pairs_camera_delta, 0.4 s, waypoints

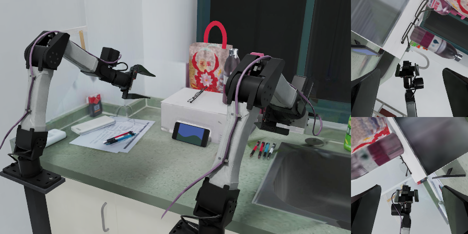R 297 -21 1223, -15 5 99, -23 97 -8, 86. L -106 -122 1413, 85 24 46, 24 -97 7, 86. Camera 621, 0 -92 -39

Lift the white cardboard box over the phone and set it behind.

R: position x=+6 y=-15 z=-11 rotation rx=+1.5 ry=+1.5 rz=-1.7 grip=+1 | L: position x=+0 y=+0 z=+0 rotation rx=+0.0 ry=+0.1 rz=+0.0 grip=+1
